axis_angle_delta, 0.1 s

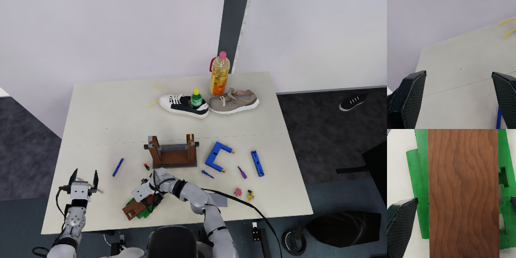R 242 142 39, -29 42 -86, 82 58 1, 81. L 302 333 237, 99 2 -11, -2 -94 -35, 59. Camera 36 -40 1035, 47 -3 -88, -5 -100 1

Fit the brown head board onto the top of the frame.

right position: 0.0 -0.2 -0.2; rotation: -0.89 -0.45 0.08 0.6; gripper: 7.8
left position: 0.0 0.0 0.0; rotation: 0.10 -0.54 0.83 0.1; gripper: 6.0
